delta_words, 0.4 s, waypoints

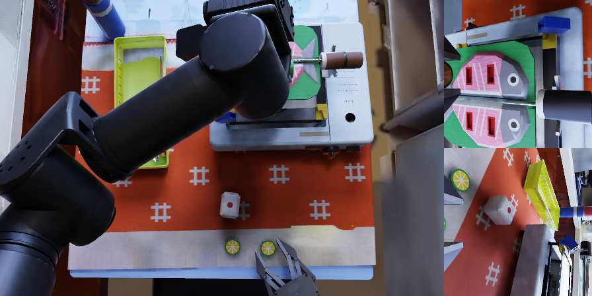R 83 804 -67, -46 38 80, 87 0 50, 43. L 93 624 260, 35 94 0, 0 0 100, 33. Camera 843, -2 98 19, 100 2 0

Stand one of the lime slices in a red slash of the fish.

R right 0 open 1 L left 2 down 11 away 2 tipaway 0 close 33
